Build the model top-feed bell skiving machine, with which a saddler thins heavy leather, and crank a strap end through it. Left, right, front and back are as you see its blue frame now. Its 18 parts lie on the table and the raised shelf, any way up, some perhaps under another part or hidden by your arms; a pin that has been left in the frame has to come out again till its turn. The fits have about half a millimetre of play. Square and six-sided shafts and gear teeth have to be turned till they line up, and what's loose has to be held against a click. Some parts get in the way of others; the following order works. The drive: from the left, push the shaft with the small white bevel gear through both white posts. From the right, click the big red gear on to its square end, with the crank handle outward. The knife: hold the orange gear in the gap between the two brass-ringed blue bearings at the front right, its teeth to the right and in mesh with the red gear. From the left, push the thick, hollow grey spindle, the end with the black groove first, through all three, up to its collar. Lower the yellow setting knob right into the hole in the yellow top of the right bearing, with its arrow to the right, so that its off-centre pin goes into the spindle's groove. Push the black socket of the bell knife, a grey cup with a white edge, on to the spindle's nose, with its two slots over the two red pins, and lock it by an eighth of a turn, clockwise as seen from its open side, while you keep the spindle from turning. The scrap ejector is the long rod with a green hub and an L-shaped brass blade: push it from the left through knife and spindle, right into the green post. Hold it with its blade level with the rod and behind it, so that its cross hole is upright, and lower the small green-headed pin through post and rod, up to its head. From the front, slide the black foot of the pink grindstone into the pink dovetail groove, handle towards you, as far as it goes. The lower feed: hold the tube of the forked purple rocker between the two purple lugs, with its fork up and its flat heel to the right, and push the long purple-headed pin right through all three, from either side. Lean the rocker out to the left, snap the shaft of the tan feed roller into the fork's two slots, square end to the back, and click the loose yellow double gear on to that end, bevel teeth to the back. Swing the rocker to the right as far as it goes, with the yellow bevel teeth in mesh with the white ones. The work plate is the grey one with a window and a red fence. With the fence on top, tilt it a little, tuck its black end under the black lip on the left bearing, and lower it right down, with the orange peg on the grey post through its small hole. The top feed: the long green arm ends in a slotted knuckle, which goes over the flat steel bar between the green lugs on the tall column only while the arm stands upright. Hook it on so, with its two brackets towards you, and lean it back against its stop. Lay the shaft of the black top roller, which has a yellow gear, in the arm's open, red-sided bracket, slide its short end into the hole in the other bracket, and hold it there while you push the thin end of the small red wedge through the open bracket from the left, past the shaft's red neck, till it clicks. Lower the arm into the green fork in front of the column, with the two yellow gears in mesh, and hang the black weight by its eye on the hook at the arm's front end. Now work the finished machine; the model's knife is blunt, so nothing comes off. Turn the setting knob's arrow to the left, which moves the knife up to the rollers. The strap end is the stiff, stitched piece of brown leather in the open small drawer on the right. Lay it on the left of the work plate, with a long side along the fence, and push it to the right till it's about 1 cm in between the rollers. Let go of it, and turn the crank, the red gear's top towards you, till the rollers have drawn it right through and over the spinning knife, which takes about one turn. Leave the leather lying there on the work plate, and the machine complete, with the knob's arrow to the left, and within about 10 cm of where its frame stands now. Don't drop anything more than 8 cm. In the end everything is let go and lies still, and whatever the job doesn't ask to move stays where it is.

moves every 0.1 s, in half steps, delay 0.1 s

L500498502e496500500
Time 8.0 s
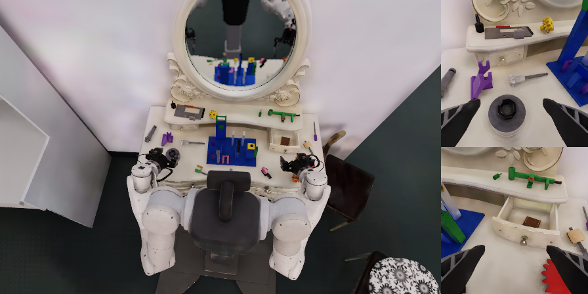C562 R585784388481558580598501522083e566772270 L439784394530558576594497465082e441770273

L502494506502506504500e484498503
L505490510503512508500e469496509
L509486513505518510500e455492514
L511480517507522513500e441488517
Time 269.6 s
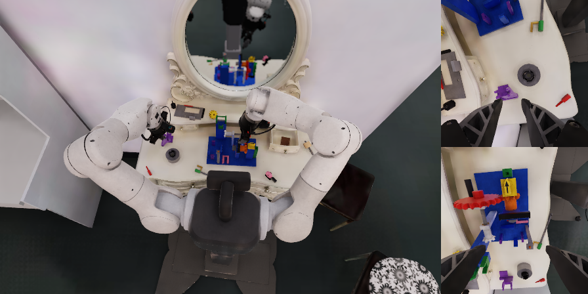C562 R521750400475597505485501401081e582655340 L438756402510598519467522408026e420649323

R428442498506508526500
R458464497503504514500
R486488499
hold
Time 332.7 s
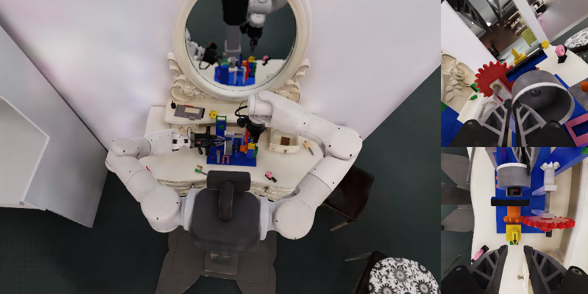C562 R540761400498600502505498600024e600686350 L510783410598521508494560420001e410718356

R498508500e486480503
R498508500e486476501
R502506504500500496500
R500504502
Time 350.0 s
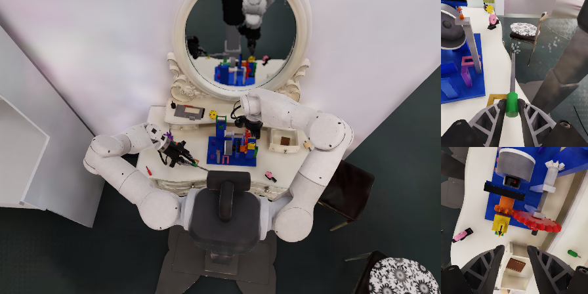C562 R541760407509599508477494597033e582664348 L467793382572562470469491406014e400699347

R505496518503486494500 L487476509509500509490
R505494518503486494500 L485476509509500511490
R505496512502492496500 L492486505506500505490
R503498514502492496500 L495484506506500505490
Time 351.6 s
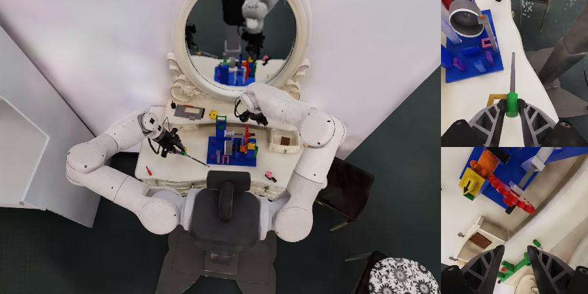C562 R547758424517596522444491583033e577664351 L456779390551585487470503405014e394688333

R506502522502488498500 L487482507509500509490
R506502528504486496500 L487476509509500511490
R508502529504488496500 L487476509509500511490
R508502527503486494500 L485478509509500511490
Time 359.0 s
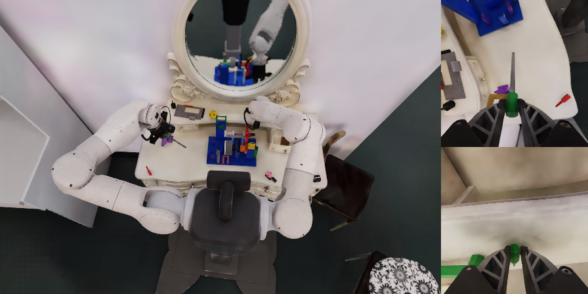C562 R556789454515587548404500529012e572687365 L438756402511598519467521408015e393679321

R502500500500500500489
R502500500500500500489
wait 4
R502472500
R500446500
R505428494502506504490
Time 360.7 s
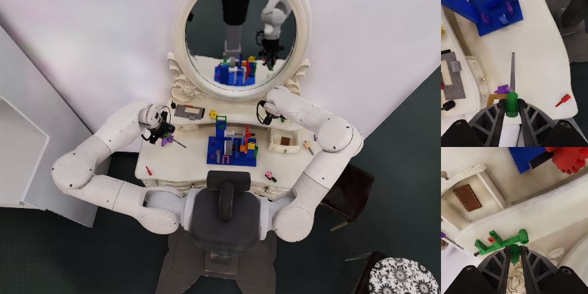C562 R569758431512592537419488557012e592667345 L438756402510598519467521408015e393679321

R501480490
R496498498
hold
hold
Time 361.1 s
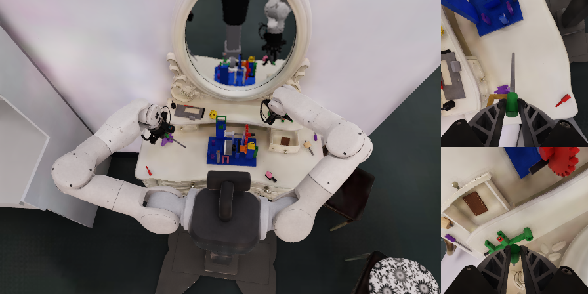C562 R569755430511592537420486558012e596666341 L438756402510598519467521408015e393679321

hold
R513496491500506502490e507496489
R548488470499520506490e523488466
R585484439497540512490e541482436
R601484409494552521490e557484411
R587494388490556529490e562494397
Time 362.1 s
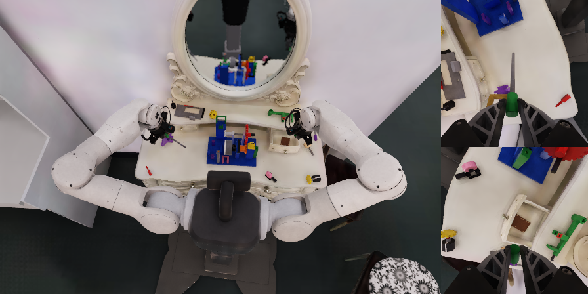C562 R588756396494598521473478594012e612666314 L438756402510598519467521408015e393679321

R496504476497508508490e508508481
R500500496
hold
hold
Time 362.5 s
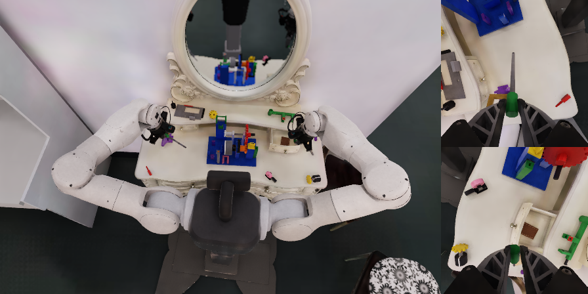C562 R587756393491598520477478595012e614667310 L438756402510598519467521408015e393679321

hold
L502504498498500498490e500500502
L509516491489502491490e503502510
L519534482478502482490e504506522
L526544478470500472490e507510532
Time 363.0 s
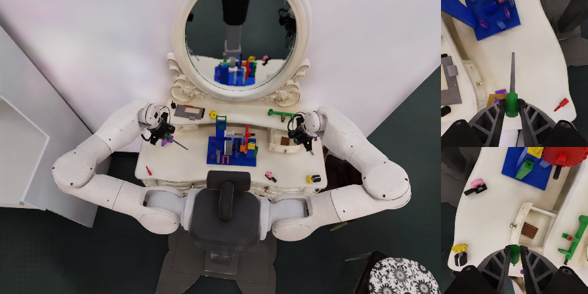C562 R588756394491598520477478595012e614667310 L441759400517598511467516407015e394679324

L534548477465498465490e509514539
L539548481464496459490e510518545
L541544487466494455490e512526549
L540540499470490452490e512532549
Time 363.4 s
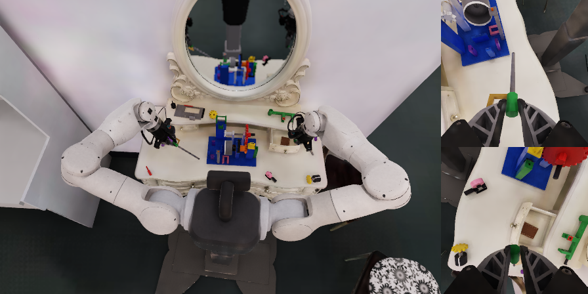C562 R588756394491598520477478595012e614667310 L450769395546588488471501404015e395683332

L537534511476488450490e512538549
L528532524482484451490e512544547
L519532533488482455490e511548541
L509530537493480460490e511548535
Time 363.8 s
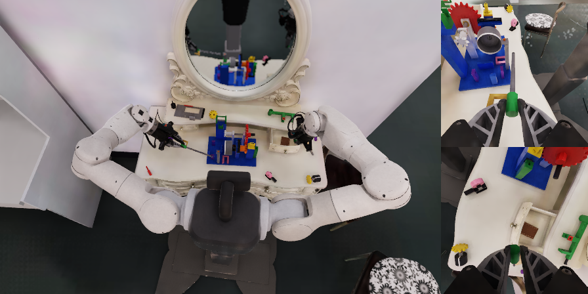C562 R588756394491598520477478595012e614667310 L457774398576563483481497402015e398691341

L501528538497480468490e510544529
L497524534502482474490e508538521
L494520529503486482490e507532515
L496514518501492490490e505520510
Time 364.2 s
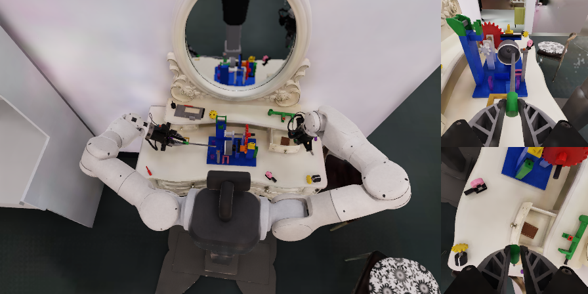C562 R588756394491598520477478595012e614667310 L457779405588547493493499400015e399699345

L499504508e502508506
hold
hold
hold
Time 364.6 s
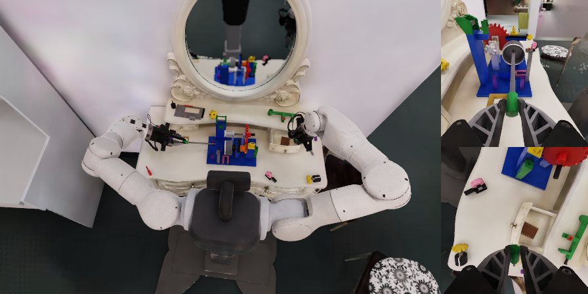C562 R588756394491598520477478595012e614667310 L457780406589545494494500400015e400701347

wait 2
L514510501
L528516500
L532518495
L524516494
L518514495
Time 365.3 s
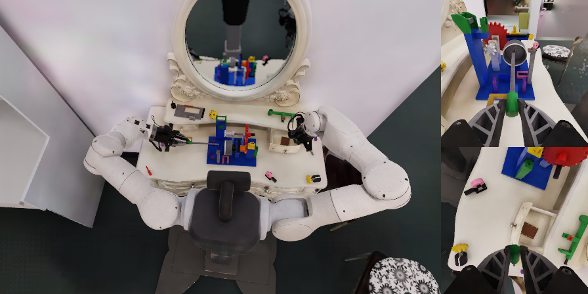C562 R588756394491598520477478595012e614667310 L462782406589545495494500400015e401701348

L514514495
L510514497
L506512498
L504510500
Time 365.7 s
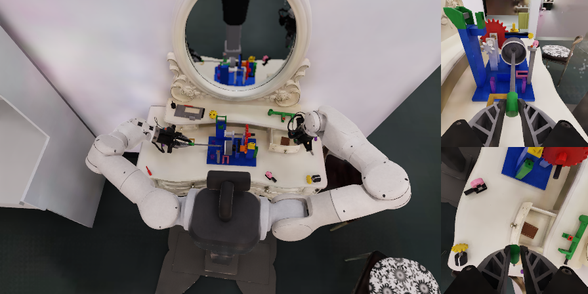C562 R588756394491598520477478595012e614667310 L464785405589545494494500400015e402702350

L504510500
L506510500
L504508500
L502504502
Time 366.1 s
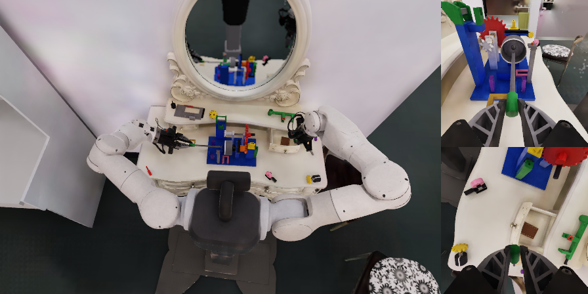C562 R588756394491598520477478595012e614667310 L465786405589545494494499400015e403702350

hold
hold
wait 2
L516502499
L532504497
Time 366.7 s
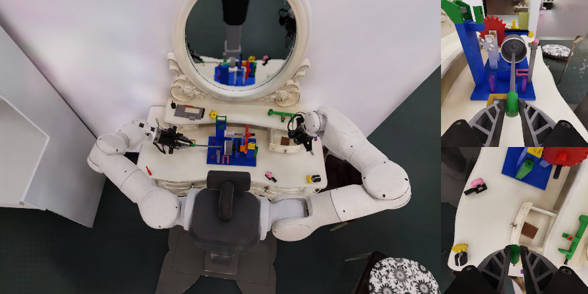C562 R588756394491598520477478595012e614667310 L465787406589545495494500400015e403703351

L526502494
L520500496502500500490
L520502498
L524502496
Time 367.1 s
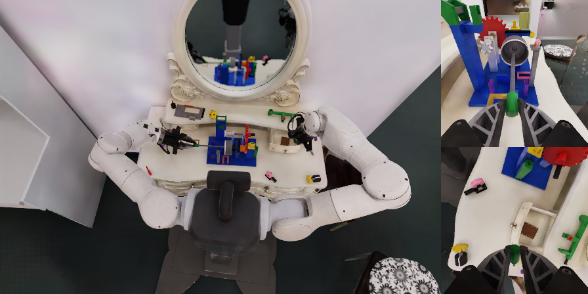C562 R588756394491598520477478595012e614667310 L471787405589545496495501400015e404702352

L514500497
L510500497
L512500499500500498490
L514502497
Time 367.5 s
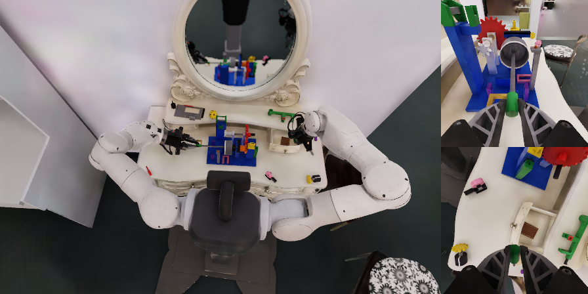C562 R588756394491598520477478595012e614667310 L474787405589545495494501400015e404702352

L512502497
L512500497
L512500497
L510500497
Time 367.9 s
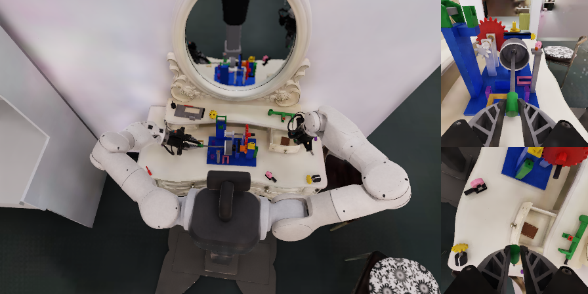C562 R588756394491598520477478595012e614667310 L476788405590544495494501400015e405702353

L506500500
hold
hold
hold
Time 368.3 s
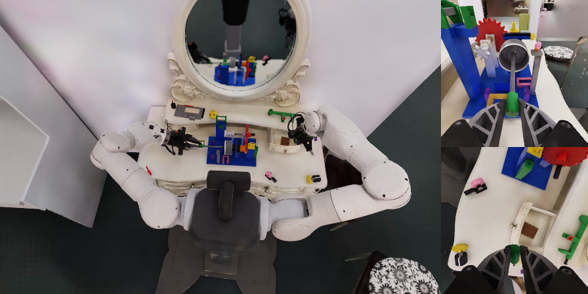C562 R588756394491598520477478595012e614667310 L476788405590544495495501400015e405702353

hold
L502500500
L504500500
L506500498
L508500497
L508500499
L506500500
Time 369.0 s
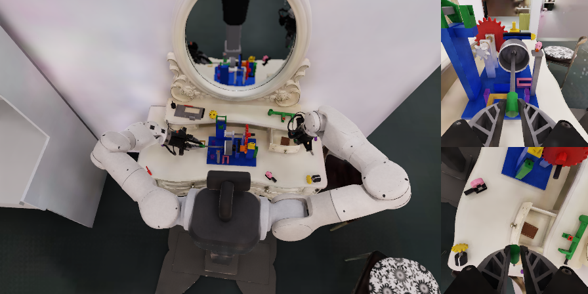C562 R588756394491598520477478595012e614667310 L478788405590544495494501400015e405702353

L506500500
L506500498
L506500498
L506498500
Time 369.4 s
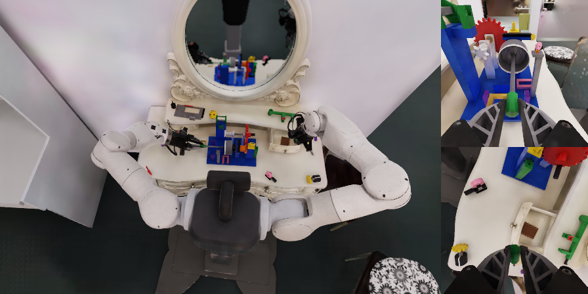C562 R588756394491598520477478595012e614667310 L479788404590544495494501400015e406702354

L508498501
L510498501502502498490
L508500499
L508500499
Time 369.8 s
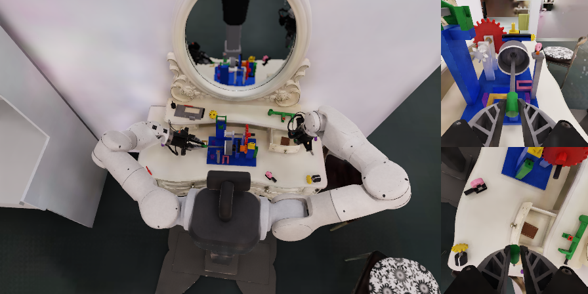C562 R588756394491598520477478595012e614667310 L480788404590544495494501400015e406702354

L510498499
L512498499
L510498499
L512498499
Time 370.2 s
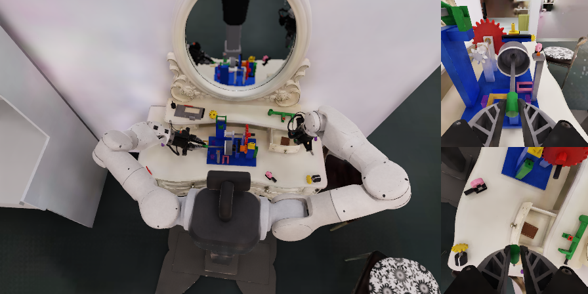C562 R588756394491598520477478595012e614667310 L482788404590543495494501400015e407702355

L512498499
L512498499
L510498499
L512498499
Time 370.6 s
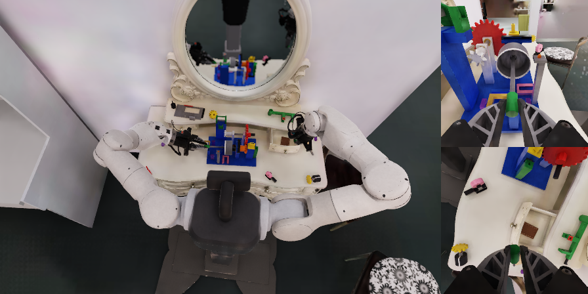C562 R588756394491598520477478595012e614667310 L484788404590543495494501400015e407702355

L512498499
L512498499
L510498499
L510498499
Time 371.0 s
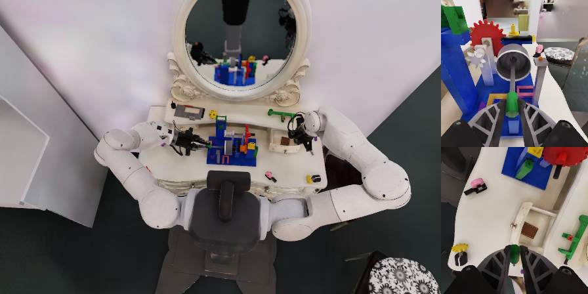C562 R588756394491598520477478595012e614667310 L486788404590543495494501400015e408702356

L512498499
L512498499
L510498499
L510498499
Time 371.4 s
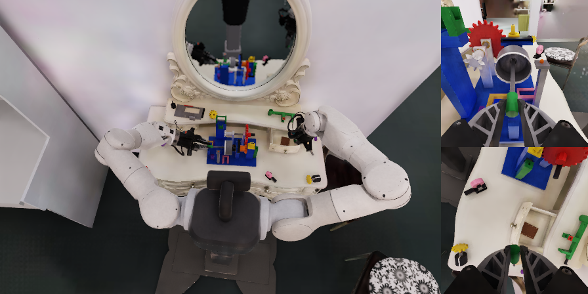C562 R588756394491598520477478595012e614667310 L488788404590543495494501400015e409702356

L512498499
L512498499
L510498499
L510498499
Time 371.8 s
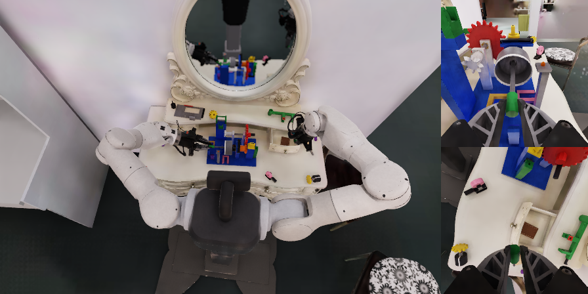C562 R588756394491598520477478595012e614667310 L490788404590543495494501400015e409701357

L512498499
L512498499
L510498499
L512498499
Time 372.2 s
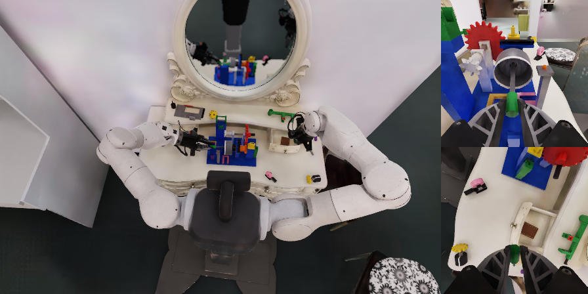C562 R588756394491598520477478595012e614667310 L491788404590543495494502400015e410701357

L512498499
L512498499
L510500501500500502490
L512498501
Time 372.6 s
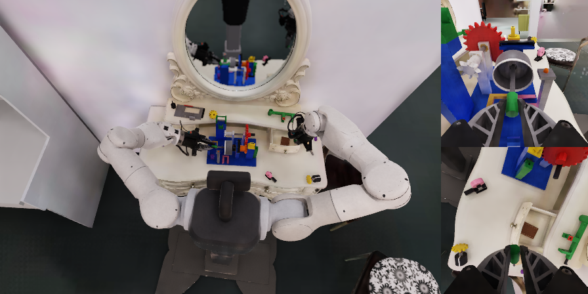C562 R588756394491598520477478595012e614667310 L493788404590544495494501400015e411701358

L510498499
L510500499
L510500499
L510500501
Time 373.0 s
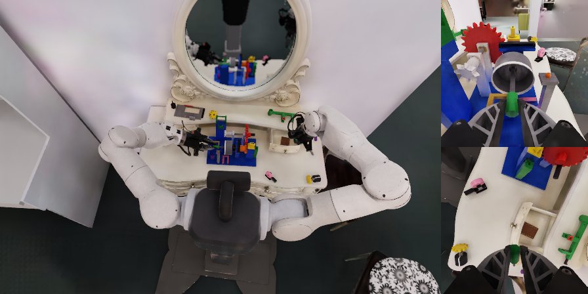C562 R588756394491598520477478595012e614667310 L496788404590544495494502400015e412701359

L510500501
L510500499
L510500499
L512498499500500498490
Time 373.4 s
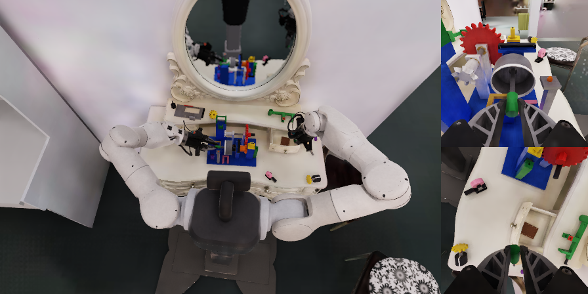C562 R588756394491598520477478595012e614667310 L497788403590544495493502400015e412701359

L512498499
L512498499
L512498499
L500500500
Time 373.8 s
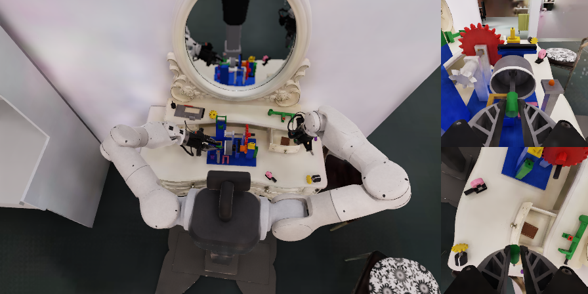C562 R588756394491598520477478595012e614667310 L499788403590544495493502400015e413701360

L500500500
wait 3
L502500500
L504500500
L506500500
L508500499
L512500499
L500500500
L500500500
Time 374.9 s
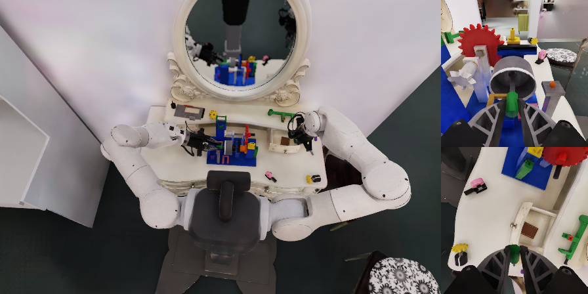C562 R588756394491598520477478595012e614667310 L499788403590544495493502400015e413701360

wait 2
L502500500
L504500500
L506500500
L508500499
L512500499
L500500500
L500500500
hold
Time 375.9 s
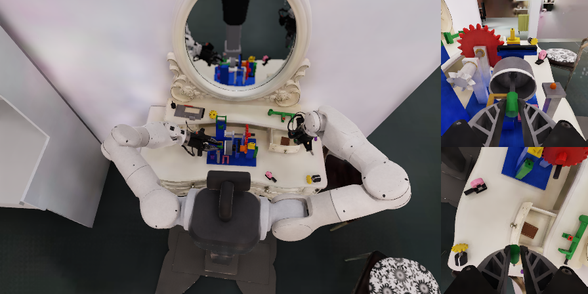C562 R588756394491598520477478595012e614667310 L500788403590543495493502400015e413701360

hold
L502500500
L504500500
L506500500
L508500499
L512500499
L500500500
L500500500
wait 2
L498500498
L496500498502498498490
hold
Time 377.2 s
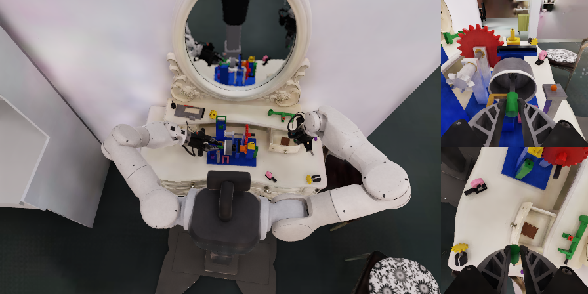C562 R588756394491598520477478595012e614667310 L500788403590543495494502400015e413701360

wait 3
L502500500
L504500500
L508500499
L510500499
